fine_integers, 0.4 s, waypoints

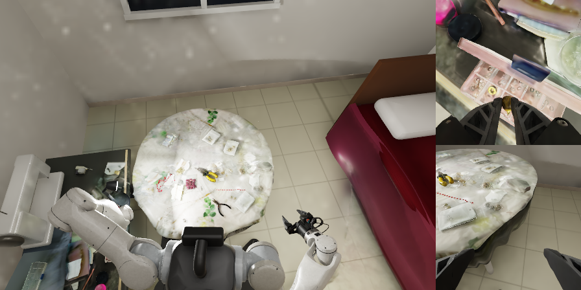R 252 -405 124, 74 32 -59, 39 -92 0, 82. L 114 462 16, -33 33 -88, 71 71 -1, 10. Camera -83 -41 1305, 53 0 -85, 2 -100 1
25224,-40453,12407,-25978,-5247,-13164,8240,11434,46157,1562,-10284,-24741,-2455,1010

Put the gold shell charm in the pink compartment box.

25224,-40453,12407,-25978,-5247,-13164,8240,11497,46217,1339,-10275,-24773,-2497,695
